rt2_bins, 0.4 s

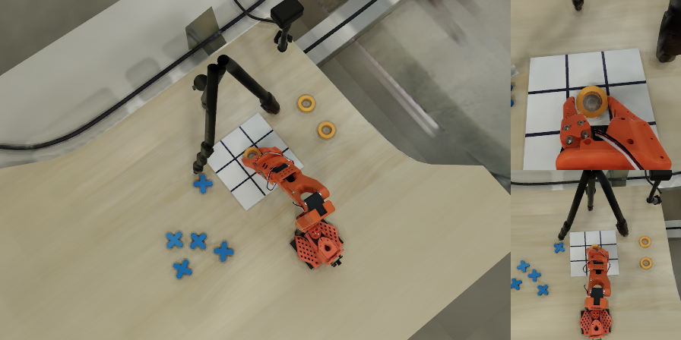R 241 -17 24, 64 -6 -77, -10 -99 -1, 40. Camera -36 199 1166, 21 -16 -96, -62 -78 0

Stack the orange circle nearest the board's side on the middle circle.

0 128 128 128 128 128 129 136
